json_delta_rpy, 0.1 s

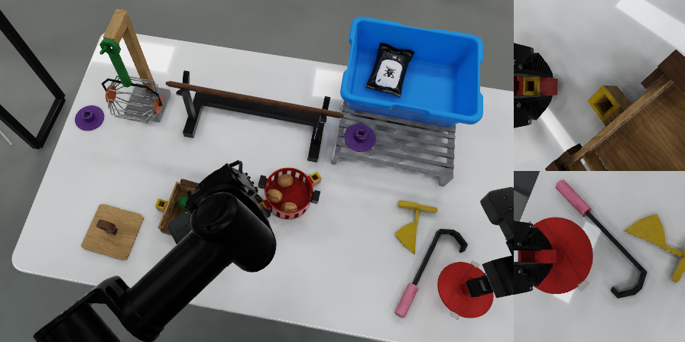R 319 -358 109, 0 1 -100, 41 -91 -1, 14. L 415 70 28, 23 -26 -94, 76 65 0, 20. Camera 142 22 896, 39 7 -92, 18 -98 0

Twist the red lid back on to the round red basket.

{"right": {"grip": 0.01}, "left": {"grip": 0.08}}
